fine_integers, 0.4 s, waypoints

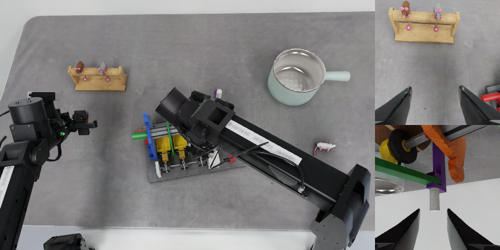R 358 -40 220, 72 -25 -65, 36 93 3, 27. L 336 318 176, 70 -7 -71, -1 -100 9, 47. Camera -1 2 866, 41 4 -91, 2 -100 -3
35850,-4030,21994,4405,22410,-1552,2675,33640,31763,17586,28264,342,11651,4650

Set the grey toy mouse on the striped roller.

32171,-7450,23666,10386,21387,556,2712,47570,30248,12724,26996,-121,15787,4658
